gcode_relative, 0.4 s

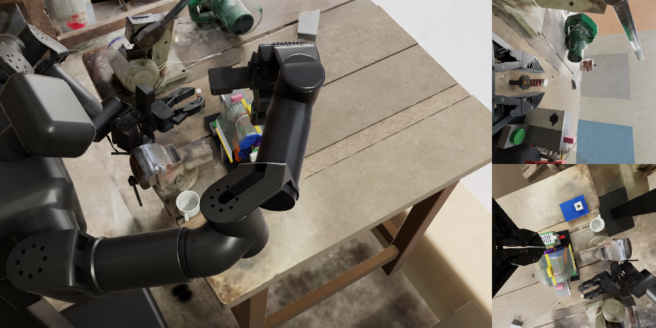R 487 -24 284, -3 23 -97, 34 92 21, 0. L 471 287 62, 95 25 -17, 25 -97 1, 39. Camera 103 -640 1211, 27 47 -84, 87 -49 0

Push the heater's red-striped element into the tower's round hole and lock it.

T2 G91 G1 X-0.1 Y0.1 Z-0.2 A0.0 B0.2 C0.0 S0.0
